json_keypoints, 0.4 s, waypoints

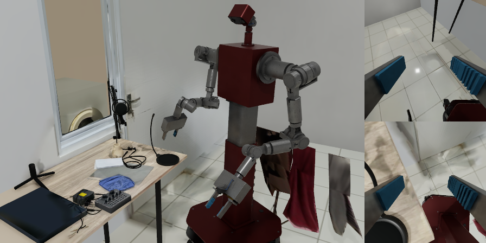R 254 -359 78, 2 -46 -89, -100 -9 2, 74. L 449 378 51, 72 2 -70, -2 -100 -4, 74. Base. Camera 1148 1274 855, -49 -80 -34, -86 52 0
{"right": {"points": [250.9, -303.8, 184.1, 300.7, -355.5, 77.1, 207.1, -363.5, 78.7]}, "left": {"points": [362.9, 375.7, 134.9, 448.3, 330.7, 49.6, 449.9, 424.6, 53.4]}, "base": [0.0, 0.0, 0.000]}

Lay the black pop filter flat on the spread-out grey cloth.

{"right": {"points": [250.9, -303.9, 184.0, 300.5, -355.6, 76.9, 206.9, -363.7, 78.7]}, "left": {"points": [362.9, 375.9, 134.8, 448.3, 330.8, 49.4, 449.9, 424.7, 53.3]}, "base": [12.1, 15.5, 0.028]}
